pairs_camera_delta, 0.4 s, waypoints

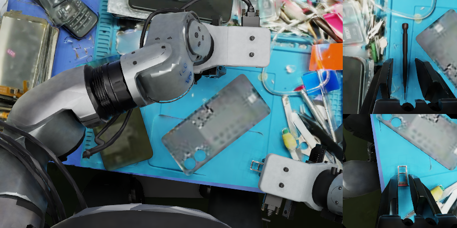R 143 82 679, -53 -13 84, 30 -95 3, 15. L 72 -82 675, 40 3 92, -5 100 -2, 32. Camera 697, 2 -2 -100

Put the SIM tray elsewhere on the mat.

R: position x=-3 y=+0 z=+7 rotation rx=+0.7 ry=-0.7 rz=-0.8 grip=-4 | L: position x=-15 y=-2 z=-35 rotation rx=+2.5 ry=-2.0 rz=+9.0 grip=+1
